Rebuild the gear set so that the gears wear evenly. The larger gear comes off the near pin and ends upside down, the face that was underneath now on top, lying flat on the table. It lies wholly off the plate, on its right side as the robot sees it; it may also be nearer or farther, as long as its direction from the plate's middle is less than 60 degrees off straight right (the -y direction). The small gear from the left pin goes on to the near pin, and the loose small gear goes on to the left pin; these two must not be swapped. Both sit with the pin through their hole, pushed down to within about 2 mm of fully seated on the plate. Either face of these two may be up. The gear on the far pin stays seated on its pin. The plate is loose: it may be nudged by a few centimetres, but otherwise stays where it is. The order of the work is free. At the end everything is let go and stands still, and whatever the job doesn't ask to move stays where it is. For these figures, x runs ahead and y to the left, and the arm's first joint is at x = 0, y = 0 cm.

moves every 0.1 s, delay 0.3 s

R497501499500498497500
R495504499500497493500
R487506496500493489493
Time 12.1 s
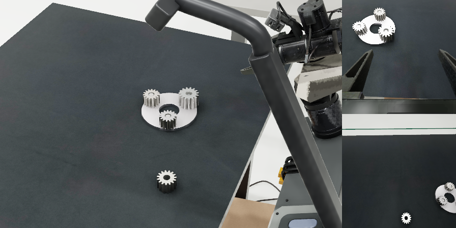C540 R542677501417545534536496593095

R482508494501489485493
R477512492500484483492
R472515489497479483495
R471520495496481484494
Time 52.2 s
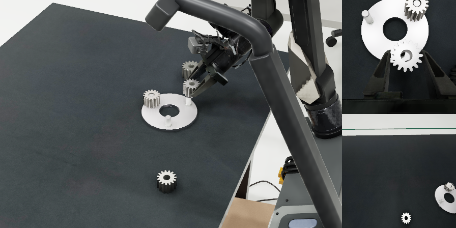C540 R508700501430569482474499597041

R501502499
hold
hold
hold
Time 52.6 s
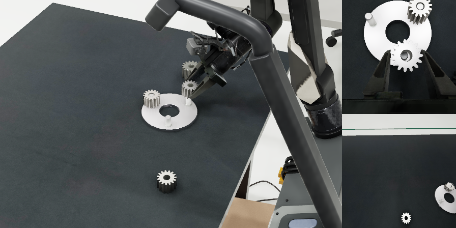C540 R507700501430569481474499596041

R503503499
R504506498500501498490
R505508498
R502506498
R500504499
R499503498499499500490
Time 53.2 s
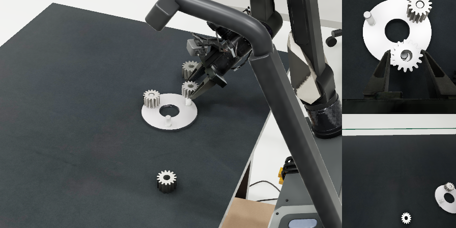C540 R508701501430569483475498597041

R497503498
R498504499
R498504499
R498504499
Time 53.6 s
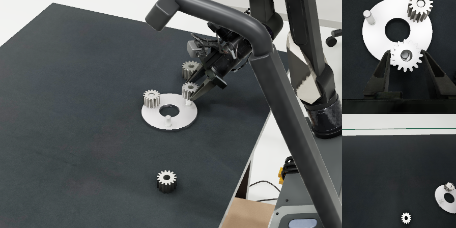C540 R508702501429568483474498597041

R499504499
R499503499
R500503500
hold
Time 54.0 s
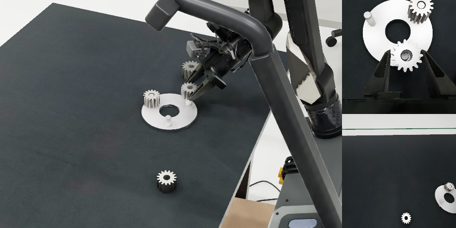C540 R507702500429568482474498596041

hold
hold
R500501500
R500502499500501500490
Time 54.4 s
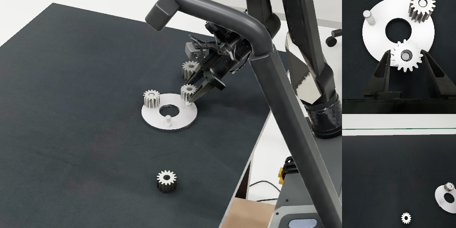C540 R507703500430569481474499596041

R497502499500501499490
R494501499501499499490
R497504498500499498490
R501507499500500497490
R503509498499500497490
R504509498499500497490
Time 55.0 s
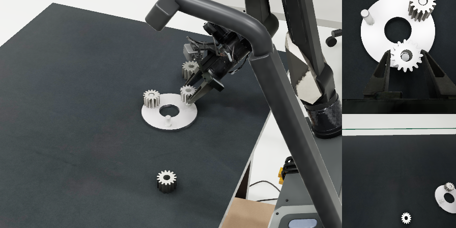C540 R506704500432571483475499597041

R504508498499500497490
R504507498
R502506499500500499490
R499506501501500501490
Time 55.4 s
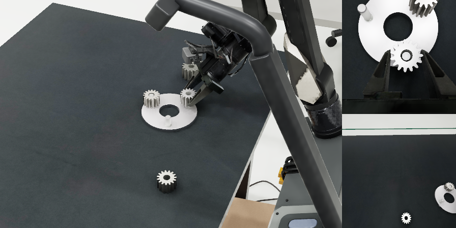C540 R507706500434573483475501597041

R499504500
R500503500
hold
hold
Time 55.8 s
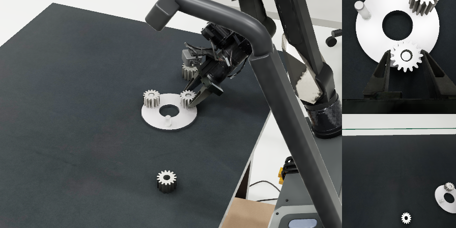C540 R506708500433572483475500597041

hold
hold
hold
hold
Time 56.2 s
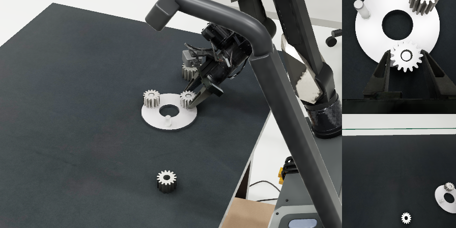C540 R506708500433572483475499597041

hold
R501501499500500499521
R501501499500500499521
R500501500500500500518
hold
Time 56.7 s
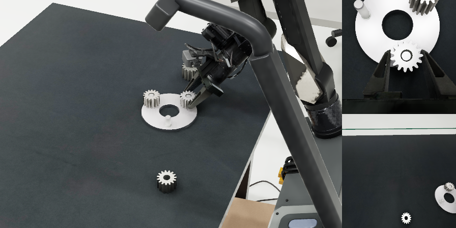C540 R506708500433572483475499597043

hold
hold
hold
R496489502501500502500
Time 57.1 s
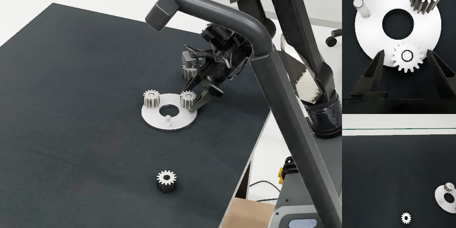C540 R506709500433573483475500597061

R492480504503500505500
R486463495503497508500
R484454484502495509500
R491465458498492504500
R501483437494489498500
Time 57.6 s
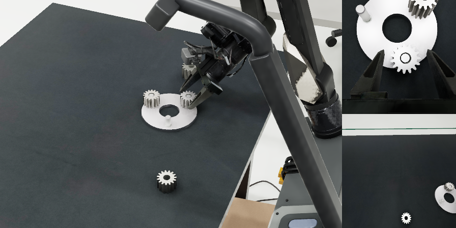C540 R505704500432572483474499597061

R503497431494489495500
R500503438498493495500
R494505436500494496500
R489505432500494497500
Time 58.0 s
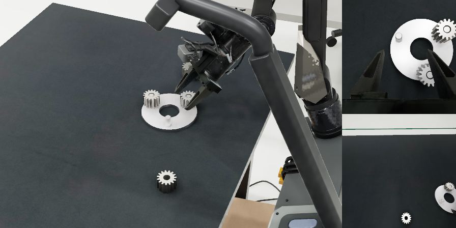C540 R503696481435571474466502594061

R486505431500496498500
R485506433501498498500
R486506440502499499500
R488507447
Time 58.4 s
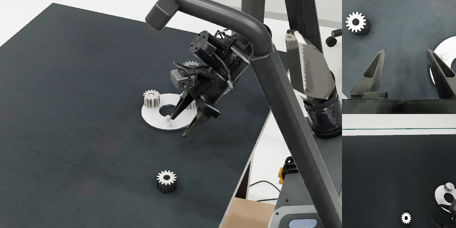C540 R499696458438574473464503593061

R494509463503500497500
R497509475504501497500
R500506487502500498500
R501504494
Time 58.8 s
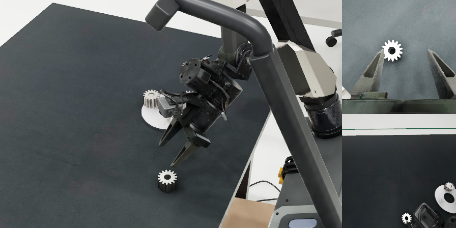C540 R494697438438575476465502594061

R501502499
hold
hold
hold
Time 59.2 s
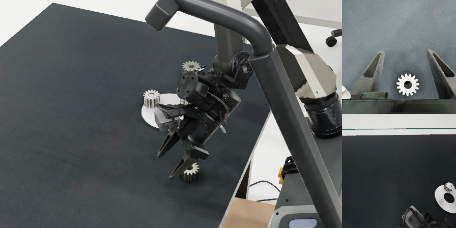C540 R494699435439576477465500594061

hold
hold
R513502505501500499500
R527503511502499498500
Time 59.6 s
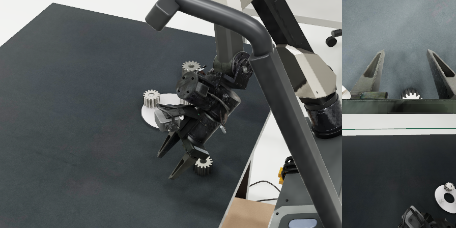C540 R494699435439576477465500594061

R542503518
R547498522500501500500
R536495521499506502500
R522492518498508503500
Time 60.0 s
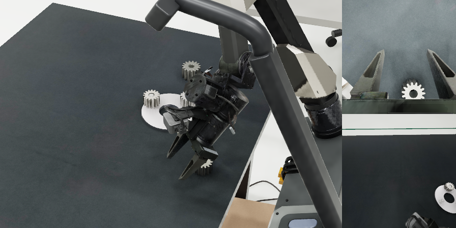C540 R503701438442578478464499593061

R509494510498505502500
R503496504
R500497502
R500498501
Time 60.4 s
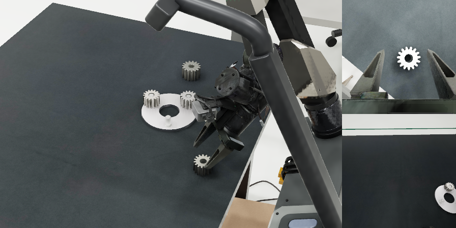C540 R513700445439577482472500596061

R500498501
hold
hold
hold
hold
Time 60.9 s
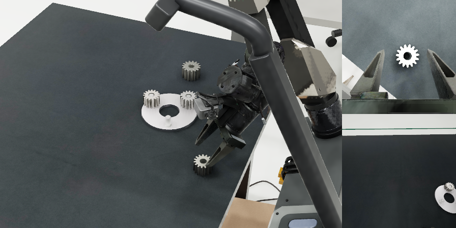C540 R513699445439577482472500596061

hold
R502507502501501499500
R504514504503503498500
R507524506505504497500
R508530507505504496500
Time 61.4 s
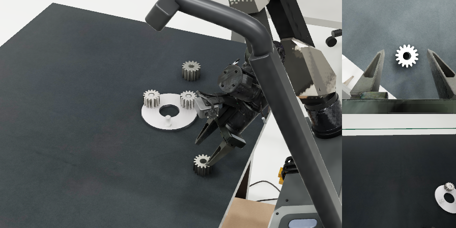C540 R513699445438576482473501596061

R505528506504503497500
R502522503502502499500
R498513498499501501500
R496508495498500501500
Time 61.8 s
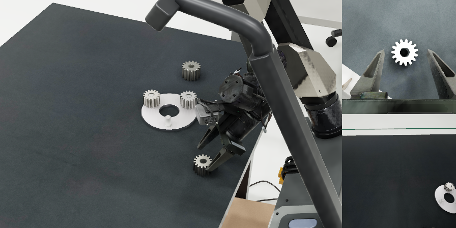C540 R514707447438578489480499598061

R497505496
R500505499
R501504499500499499460
R501503500500499499460
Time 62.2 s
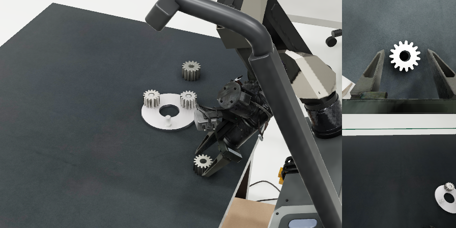C540 R513709447436576488483500598061

R501503500500499499460
R501503500501499500460
R501503500501499500460
R501502500501500499460
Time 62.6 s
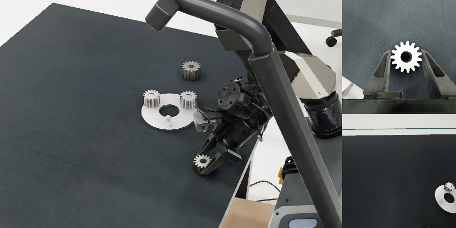C540 R513709446436576487482501598041

R501502500
R501502500
R501502501
R501502501
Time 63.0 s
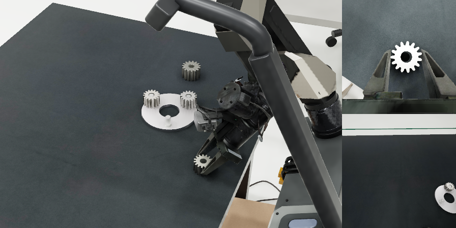C540 R513709446436576488482501598041

R501502501
R501502501
R501502501
R501502501
R501502501
R501502501
R501502501
R501502501
R501502501
R498494499499500501490
R495486497497501502490
R491469496494502505490
R488455494492503507490
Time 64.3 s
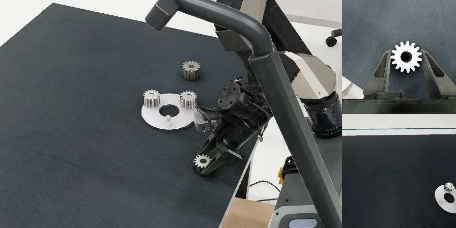C540 R513709446436576488482500598041

R479446514492509509490
R475447535494512509490
R476466562500515506490
R478484575503515504490
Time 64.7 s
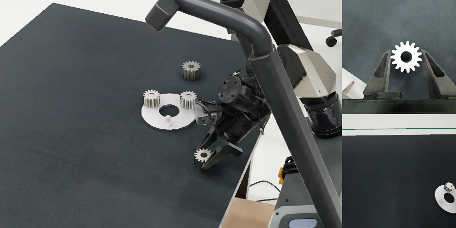C540 R511699449435575489484501599041

R478494572503513504490
R477495563501510505490
R483504538499504504490
R490512518498499503490
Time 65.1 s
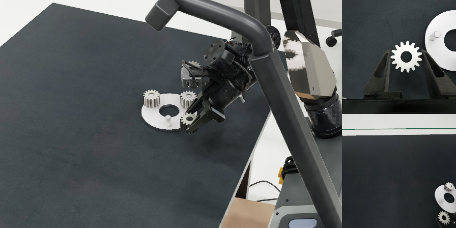C540 R504696472434575501497496600041

R489510502497497504490
R487506499498499504490
R484497498498499507490
R482494498498500507490
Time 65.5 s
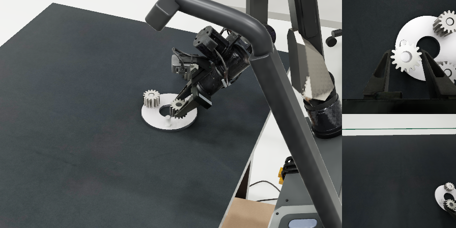C540 R500701482433574500497497600042

R488494499498500505490
R490494499499500504490
R491494499499501504490
R491494499499501504490
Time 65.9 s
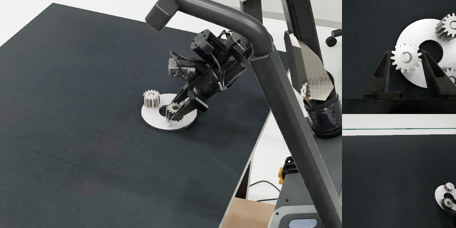C540 R497701482430571498496499600041

R491494499500500504490
R492494499500500503490
R500500500500500500490
R500500500
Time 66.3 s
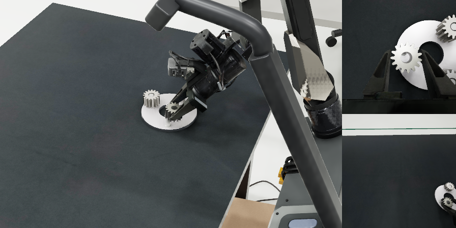C540 R497701482430571498496499600041

hold
hold
R498497500
R497495500
R500494497500500502490
